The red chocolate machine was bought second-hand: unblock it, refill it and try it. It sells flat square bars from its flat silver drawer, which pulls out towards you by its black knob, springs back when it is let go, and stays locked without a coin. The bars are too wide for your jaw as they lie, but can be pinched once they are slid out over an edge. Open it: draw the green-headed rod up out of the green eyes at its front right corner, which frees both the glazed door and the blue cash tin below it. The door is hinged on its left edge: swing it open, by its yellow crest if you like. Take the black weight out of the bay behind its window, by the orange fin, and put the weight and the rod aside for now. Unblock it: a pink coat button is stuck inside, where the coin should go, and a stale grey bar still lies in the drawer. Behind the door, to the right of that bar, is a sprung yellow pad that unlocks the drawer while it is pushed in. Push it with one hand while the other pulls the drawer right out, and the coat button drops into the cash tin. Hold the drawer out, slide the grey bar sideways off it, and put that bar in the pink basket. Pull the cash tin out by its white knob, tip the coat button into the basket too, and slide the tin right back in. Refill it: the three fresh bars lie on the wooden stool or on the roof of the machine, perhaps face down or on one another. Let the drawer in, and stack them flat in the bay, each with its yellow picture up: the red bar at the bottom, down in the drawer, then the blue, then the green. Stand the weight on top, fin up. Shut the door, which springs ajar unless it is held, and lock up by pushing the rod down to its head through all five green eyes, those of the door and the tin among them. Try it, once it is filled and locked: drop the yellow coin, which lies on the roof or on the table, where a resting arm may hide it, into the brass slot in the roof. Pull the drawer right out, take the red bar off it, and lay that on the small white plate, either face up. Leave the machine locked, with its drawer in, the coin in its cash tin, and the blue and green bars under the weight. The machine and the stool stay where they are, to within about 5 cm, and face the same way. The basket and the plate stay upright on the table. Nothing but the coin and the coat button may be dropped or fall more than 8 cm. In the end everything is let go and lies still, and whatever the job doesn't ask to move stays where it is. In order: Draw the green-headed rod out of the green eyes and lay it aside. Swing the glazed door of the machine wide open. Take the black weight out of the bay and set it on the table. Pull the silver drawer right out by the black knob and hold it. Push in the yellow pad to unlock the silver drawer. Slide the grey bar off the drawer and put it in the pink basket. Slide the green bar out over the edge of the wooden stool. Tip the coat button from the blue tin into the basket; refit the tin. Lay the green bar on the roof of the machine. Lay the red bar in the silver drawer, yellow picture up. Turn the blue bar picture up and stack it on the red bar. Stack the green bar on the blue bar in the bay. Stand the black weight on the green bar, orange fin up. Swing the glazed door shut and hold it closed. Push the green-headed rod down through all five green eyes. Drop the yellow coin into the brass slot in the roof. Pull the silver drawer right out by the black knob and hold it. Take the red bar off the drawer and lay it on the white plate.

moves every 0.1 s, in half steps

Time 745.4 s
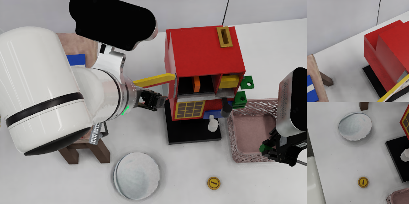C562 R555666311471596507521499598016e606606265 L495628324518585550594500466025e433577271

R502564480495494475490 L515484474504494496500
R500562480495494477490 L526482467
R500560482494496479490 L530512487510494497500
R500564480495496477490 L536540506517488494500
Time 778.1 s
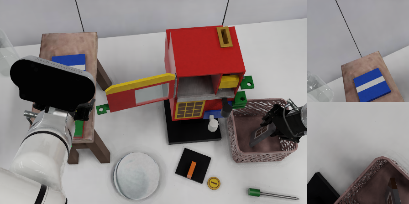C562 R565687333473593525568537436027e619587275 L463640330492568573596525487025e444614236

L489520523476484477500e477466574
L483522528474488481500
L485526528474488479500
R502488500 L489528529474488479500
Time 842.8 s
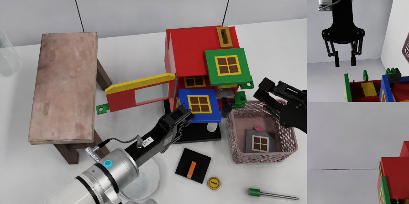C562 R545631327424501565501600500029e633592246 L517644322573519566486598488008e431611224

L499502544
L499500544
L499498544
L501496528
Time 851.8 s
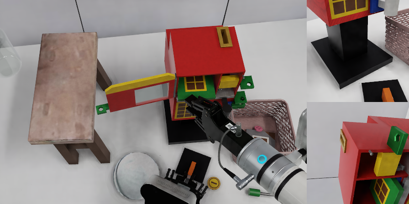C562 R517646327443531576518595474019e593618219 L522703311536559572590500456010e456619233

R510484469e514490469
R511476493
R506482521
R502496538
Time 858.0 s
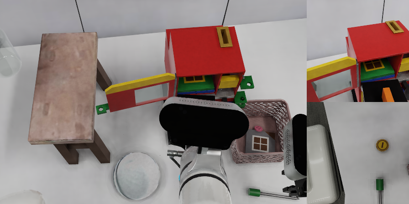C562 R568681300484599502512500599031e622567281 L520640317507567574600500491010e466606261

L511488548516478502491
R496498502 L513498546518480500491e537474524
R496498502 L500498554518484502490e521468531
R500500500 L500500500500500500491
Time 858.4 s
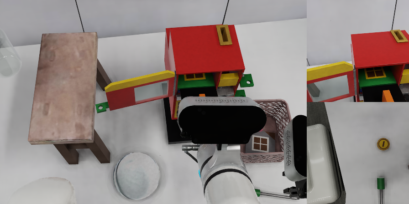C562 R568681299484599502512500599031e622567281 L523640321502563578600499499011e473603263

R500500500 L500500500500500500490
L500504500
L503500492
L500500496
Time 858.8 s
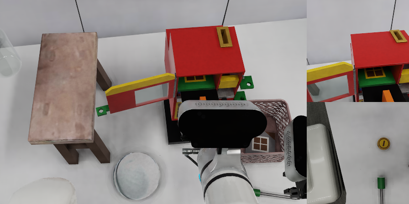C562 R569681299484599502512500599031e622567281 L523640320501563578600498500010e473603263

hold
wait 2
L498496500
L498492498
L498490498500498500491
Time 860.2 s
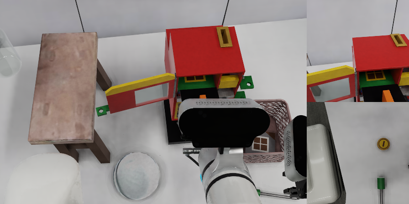C562 R568681299484599502512500599031e622567281 L522637319500562578600498501010e473598268

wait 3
L497502508502500498491
L496502516506500499491
L497502524508498501491
L499504526508498501491e498474520
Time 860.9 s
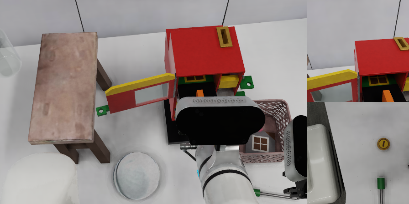C562 R568681299484599502512500599031e622567281 L521638323499559580600498503010e472597269

L501506528512500499491e497470524
L498504532514502504491
L498504532512500501491
L500502532512498501491
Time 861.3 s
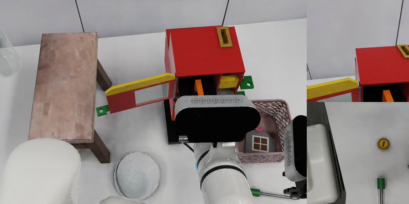C562 R568681299484599502512500599031e622567281 L521639328499553585600498503010e472594271

L500504532510498501491e507484511
L503504529508500501491e507480513
L501500526
L499498522
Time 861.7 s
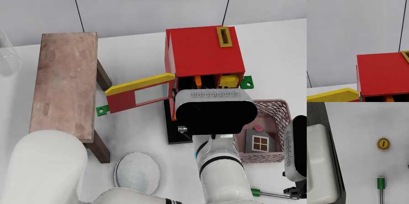C562 R568681299484599502512500599031e622567281 L521640334497548587600499504010e473592273

L500500516
L500500514
L501504506e505482511
L500506502e507480511
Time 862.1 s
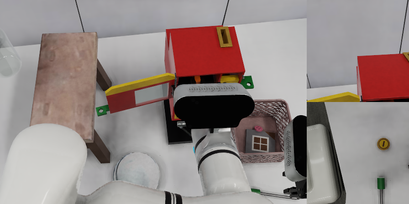C562 R568681299484599502512500599031e622567281 L521641337497548588600499504010e473590274

L502502502502500500514
L502502502500500500513
L500500500500500500510
hold
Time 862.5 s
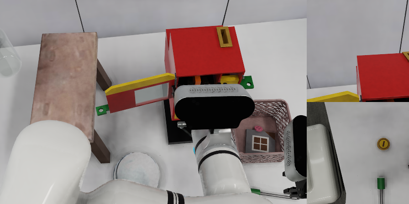C562 R568681299484599502512500599031e622567281 L521641337497548588600499504021e473589275

hold
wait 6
L501492488
L501484476
L504480468
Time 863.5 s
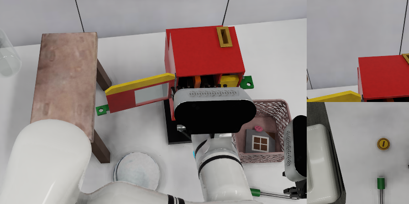C562 R568681299484599502512500599031e622567281 L520638334497547588600499504021e474588275

L504480468
L504482466e513486506
L504484466e515482508
L502490480
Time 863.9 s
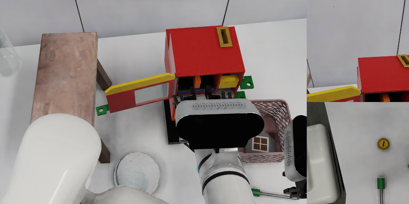C562 R568681299484599502512500599031e622567281 L521635328497548588600498504021e476587275

L501498494
L500504498
L502502498
L502502498
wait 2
R481524504499498490500 L507490507491502507505
R465548506498498482500 L512478518482502514505
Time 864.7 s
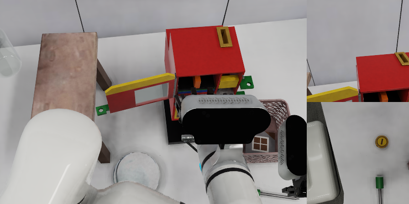C562 R568682300487599502514500599031e620569283 L521634327497550586600501503023e476585276

R449554502498492482500 L513468526480500516500
R452558500498492482500e415572520 L501468524478502514500e505436523
R454562501498494482500e414576508 L491464527475504509500e489430525
R460556493496496485500 L485464528479502508500
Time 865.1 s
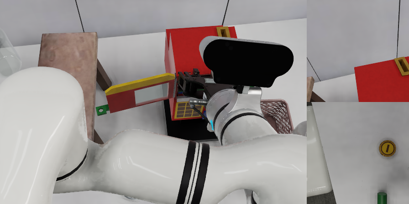C562 R559695302501600501510499599031e601583288 L521627333492565576599513499026e476572281

R475554493497496494500 L468466529475504503500
R489558495 L455468527470508501500
R499544494 L455472527480502498500
R497526494e492532481 L450486514483506494500
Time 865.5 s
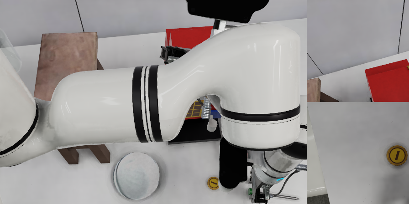C562 R557704302503600500509500600031e594589287 L515621338494575565599513493026e468565283

R498518496e496530481 L439494509479516491500
R503518492 L430492514483510492500
R503510494498500498468 L433502506483512492500
R500504498500500498468 L434508500481520492500
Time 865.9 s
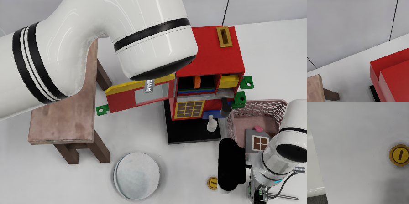C562 R557707301504600500509500600017e594593284 L502621339508585552597506476026e448563281

R498502498500500500481 L435508503485514492500
R500500500500500500485 L448526500489512493500e439504473
R500500500500500500485 L456548495491516495500e447514472
R500500500500500500485 L463544470494506499500
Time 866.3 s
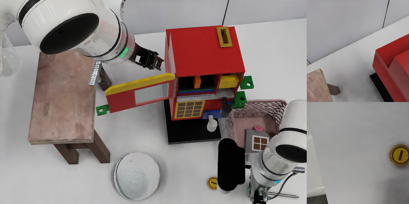C562 R557707301504600500509500600016e594593284 L493626338516588545594500466026e435565275

L482530444
R500470500 L504514434
R498440500502500502490e534476506 L507508436
R501436506e538474504 L514502447
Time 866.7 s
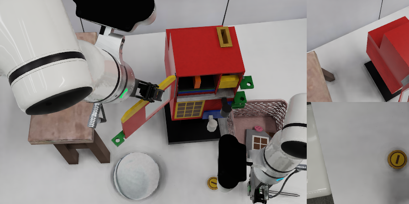C562 R555699301502600500509500600016e598590285 L494629325517588544594499466026e432567273

R506448503509504511490 L527502455
R500452502516506520490 L546502455
R502462502514504520490 L547502461
R502466504514504520490 L553502474
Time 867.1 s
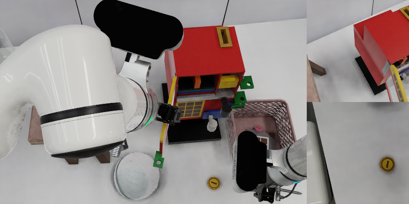C562 R554691301491599508512493599016e609587282 L501629317516588544594499466026e436567276

R499464506515508524490 L562500483
R500470502512506519490 L560500487e552488522
R504468504512506519490 L558500503e550486520
R497460508515504524490 L564500518
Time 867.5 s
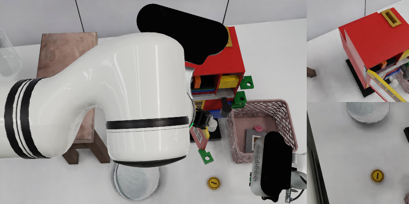C562 R552683302474594520518485597015e622585274 L514629316516588544594500467026e449565281

R503466508512504519490 L561498515
R505462509510506521490 L551500526
R500450516513506528490 L551502542
R505462511510504519490 L542500533
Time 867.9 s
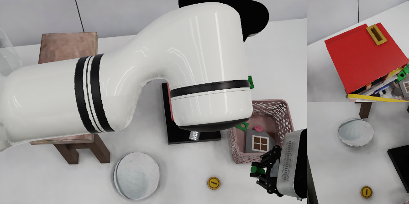C562 R551674305459587528524481595015e632581264 L524629323516588544594500466026e459564283

R506458515510504521490 L533500530
R497438522514504532490 L525502541
R506458517508504521490 L517500528
R508462515506504519490e517456492 L513500514
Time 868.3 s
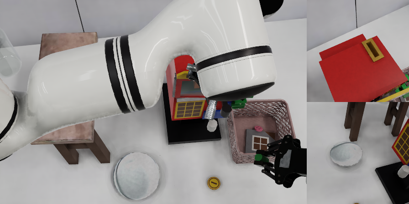C562 R550665308445576535529479593015e637574258 L528629329516588544594500466026e464563283

R501444524509504527490 L509502513
R505452523508502521490 L505500511
R509452527506502519490 L503500506
R504438533507502523490 L504500504
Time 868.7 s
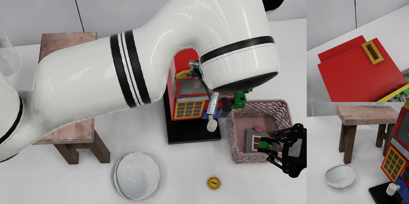C562 R550654312433564538535481592015e639564260 L529630330516589544594500466026e465563283

R504438539509502523490 L502498502
R502438536507500523490
R502436536505500523490
R500432538507500523490e502490496
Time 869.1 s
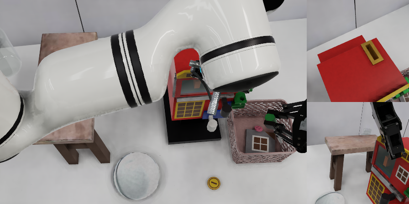C562 R550643318425551541539484591015e637556264 L529630330516589544594500466026e465563283

R498436534505500525490e505504489
R501440530503500525490
R498438532503500525490
R492434533503498527490
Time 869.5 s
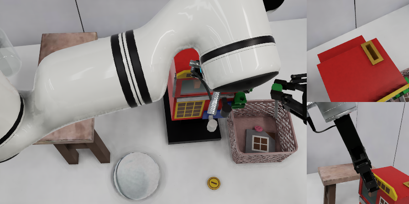C562 R550629325417535543542489590015e637557263 L529629330516589544594500466026e465563283

R490436531503498527490e502522496
R489440527503500525490e503528492
R497472512501500512490
R493480511499500510490
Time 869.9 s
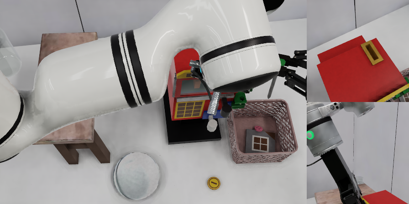C562 R548618331413522543543495590015e637560263 L529629330516589544594500466026e465563283

R486468515500500514490
R484466516502500516490
R488474513502500514490e496524502
R489480511501500510490
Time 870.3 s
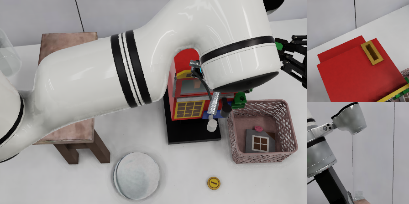C562 R545612334411512543544499590015e636564265 L529629330516589544594500466026e465563283

R493488505499500506490
R493498505
R491502505
R489504505
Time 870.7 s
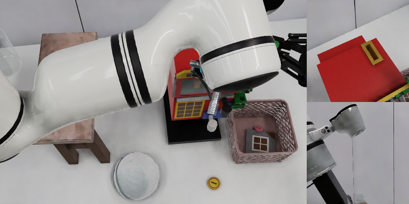C562 R544611334410511543543500590015e636565265 L529629330516589544594500466026e465563283

R489504507
R489504507
R491504505
R496502504
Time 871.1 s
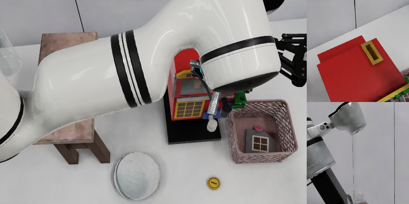C562 R542612335410511543543500590015e635566266 L529629330516589544594500466026e465563283

hold
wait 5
R502500502
R502502504502498502490
R502504504
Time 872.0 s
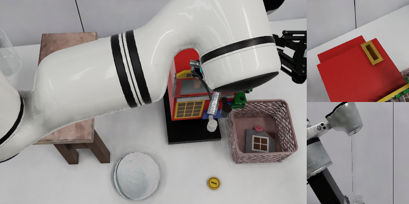C562 R543612336410509543544499590015e635567267 L529629330516589544594500466026e465563283

R500506500
R500510498
R500514498
R500516496
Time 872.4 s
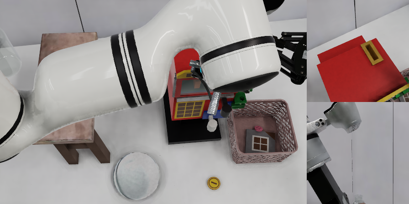C562 R543614337410509543543499590015e634569267 L529629330516588544594500466026e465563283

R498514496
R498516496
R500518496
R500518496
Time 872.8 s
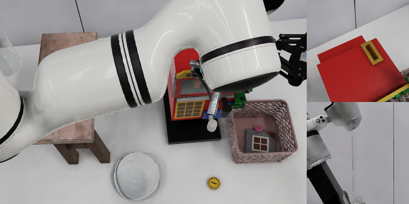C562 R542615337410508543543499590015e633571268 L529629330516588544594500466026e465563283

R502522496
R503528494
R503532494
R505532495497500494490
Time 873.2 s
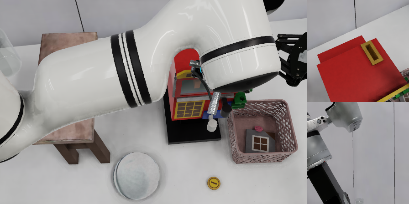C562 R542615337410505542543499591015e632573268 L529629330516588544594500466026e465563283

R507530495497502494490
R507530495497502494490
R506530497495502493490
R506530497495500493490
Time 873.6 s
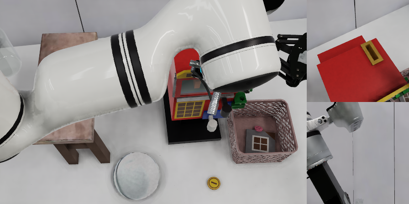C562 R542615337410505543543499590015e632573268 L529629330516588544594500466026e465563283

R506530497495500493490
R507530495497500492490
R507530495497500492490
R507530495497500492490
R507530495497502492490
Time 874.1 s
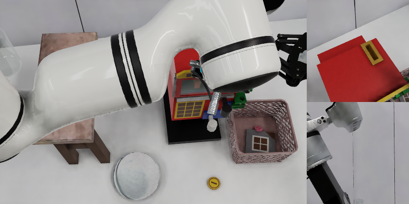C562 R542615337410505543543499591015e632573268 L529629330516588544594500466026e465563283

R507530495497502492490
R508530497495502493490
R508530497495500493490
R508530497495500493490
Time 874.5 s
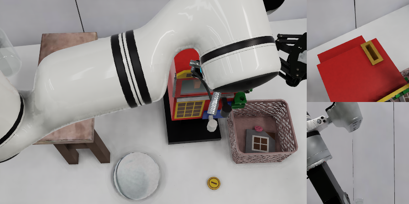C562 R542615337410505543543499590015e632573268 L529629330516588544594500466026e465563283

R507530495497500494490
R507530495497500494490
R507530495497502492490
R507530495497502492490
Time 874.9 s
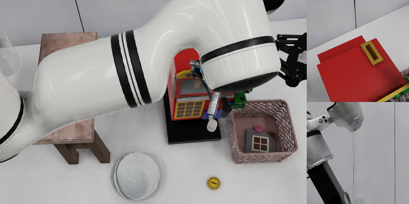C562 R541615337410505543543498590015e632573268 L529629330516588544594500466026e465563283

R508530497495502493490
R508530497495500493490
R508530497495500493490
R507530495497500492490
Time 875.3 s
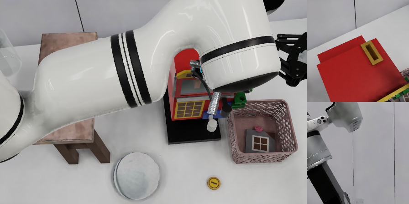C562 R542615337410505542542499591015e632573268 L529629330516588544594500466026e465563283

R507530495497502492490
R507530495497502494490
R508530497495502493490
R508530497495500493490
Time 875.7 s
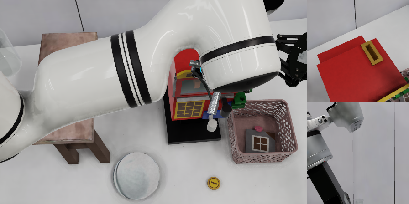C562 R542615337410505543543499590015e632573268 L529629330516588544594500466026e465563283

R508530497495500493490
R507530495497500492490
R507530495497500492490
R507530495497502492490
